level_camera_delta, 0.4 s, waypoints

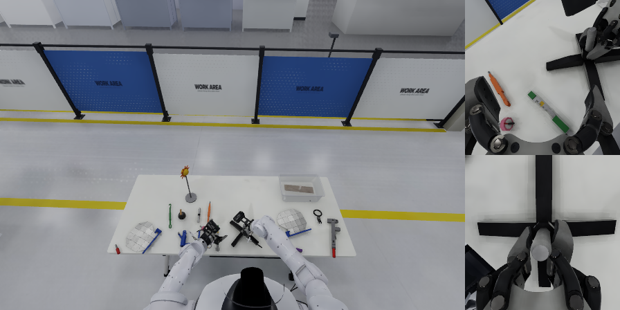R 78 1275 608, -40 86 31, 66 4 75, 30. L -69 1195 584, 58 28 76, 73 24 -64, 119. Camera 1323, 0 71 70, 100 0 0

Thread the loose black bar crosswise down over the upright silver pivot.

R501506498500499499470 L500500500
